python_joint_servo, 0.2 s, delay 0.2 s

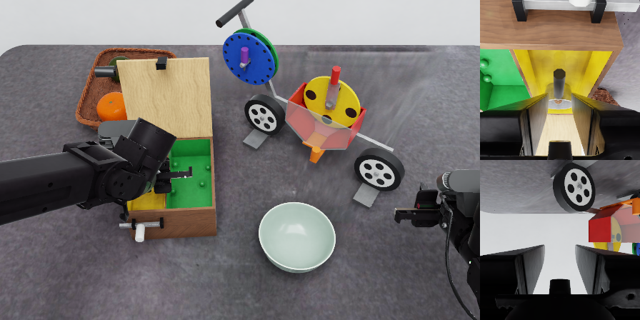R joints -7 33 21 -11 -4 -2, 275 -319 177, 91 0 -42, 0 100 0, 35. L joints -32 87 52 -21 -24 -32, 347 163 107, 63 6 -77, -9 100 0, 25. Camera -138 0 753, 63 -1 -78, 0 -100 1
right.servo_j([-0.114, 0.574, 0.370, -0.201, -0.078, -0.042])
right.gripper.move(0.035)
left.servo_j([-0.560, 1.527, 0.909, -0.358, -0.424, -0.554])
left.gripper.move(0.025)

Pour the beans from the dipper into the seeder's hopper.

right.gripper.move(0.037)
left.servo_j([-0.536, 1.581, 0.907, -0.297, -0.398, -0.523])
